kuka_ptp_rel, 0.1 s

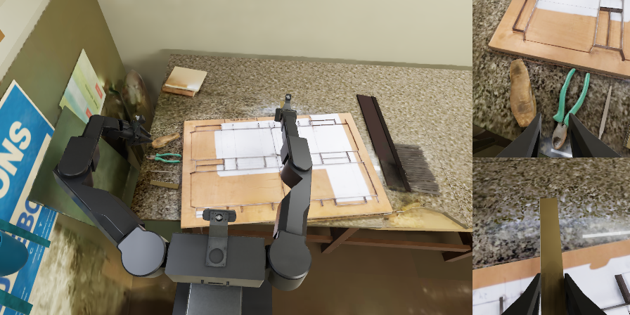R joints -81 11 81 -13 -82 -5 35, 792 -263 75, 74 -3 -67, -5 -100 -2, 23. L joints 99 -52 -113 46 74 -74 -12, 538 368 138, 27 -66 -70, -93 -37 -1, 27. Camera -184 -46 1088, 56 1 -83, 5 -100 2

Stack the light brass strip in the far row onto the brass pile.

R: PTP_REL {A1 0.15, A2 0.59, A3 0.03, A4 -1.49, A5 0.03, A6 -0.24, A7 0.02}
R: GRIP(11.4)
L: GRIP(28.2)
